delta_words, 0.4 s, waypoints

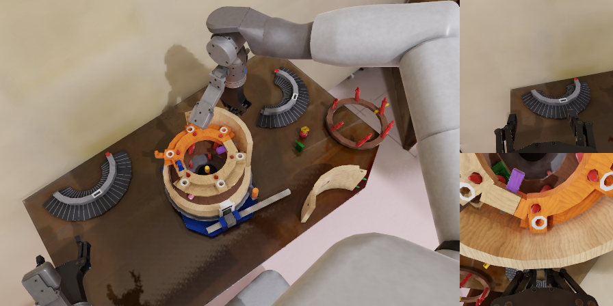R 13 699 510, 5 100 8, -83 0 56, 11. L -348 686 149, -50 25 83, 85 1 52, 72. Camera 901, 0 88 48, 100 0 0

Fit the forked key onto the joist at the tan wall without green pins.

R left 1 down 6 near 1 tipaway 0 close 11 L right 0 tipaway 0 open 1
